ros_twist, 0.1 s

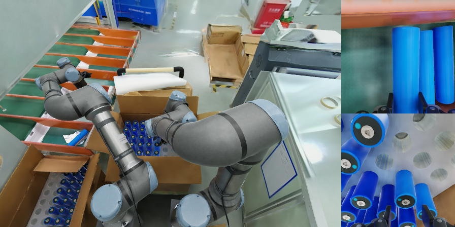R 360 26 182, -33 30 -90, -68 -74 0, 45. L 713 575 95, -3 -27 -96, -10 -96 27, 34. Camera -124 -67 1063, 62 4 -79, 10 -99 3

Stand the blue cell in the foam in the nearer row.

right_twist: {linear: {x: 0.029, y: 0.034, z: 0.200}, angular: {x: 0.23, y: -0.14, z: 0.11}}
right_gripper: {position: 0.044}
left_twist: {linear: {x: -0.005, y: -0.015, z: 0.256}, angular: {x: 0.29, y: -0.02, z: 0.02}}
left_gripper: {position: 0.000}
